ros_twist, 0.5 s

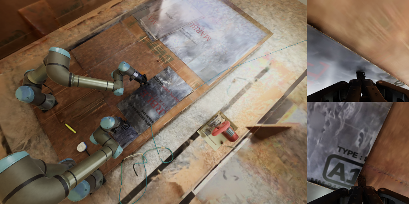R 433 -180 17, 19 8 -98, -41 91 0, 0. L 816 -41 22, 40 -44 -80, 74 67 0, 0. Camera 527 -471 1097, 19 23 -95, 77 -63 0

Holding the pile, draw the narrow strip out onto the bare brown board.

right_twist: {linear: {x: -0.001, y: 0.008, z: 0.000}, angular: {x: 0.00, y: 0.00, z: 0.00}}
right_gripper: {position: 0.000}
left_twist: {linear: {x: 0.000, y: 0.000, z: 0.000}, angular: {x: 0.00, y: 0.00, z: 0.00}}
left_gripper: {position: 0.000}
